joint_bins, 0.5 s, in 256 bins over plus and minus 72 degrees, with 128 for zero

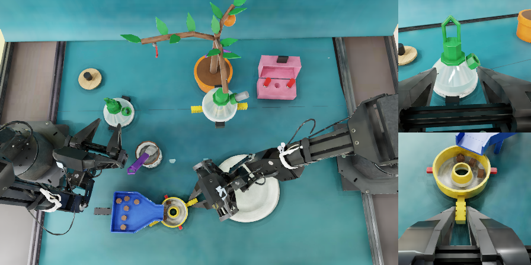R joints 6 27 32 -39 -27 24, -117 23 18, -37 72 -59, 89 46 -1, 12. L joints -37 23 61 -112 -84 6, 77 247 82, 96 -26 -14, -26 -97 0, 50. Camera -138 11 796, 26 0 -97, -1 -100 0

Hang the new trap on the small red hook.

128 128 128 128 128 128 0 137 129 131 138 129 125 198
